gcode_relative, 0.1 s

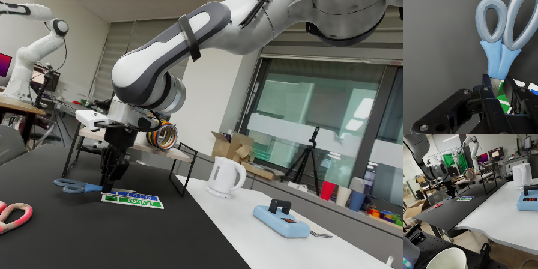R 597 331 61, 1 -1 -100, 96 26 0, 23. Camera 50 397 264, 88 -47 0, -44 -84 30

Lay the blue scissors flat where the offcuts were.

G91 G1 X-5.4 Y-6.4 Z0.1 A0.1 B-0.1 C-0.6 S0.2
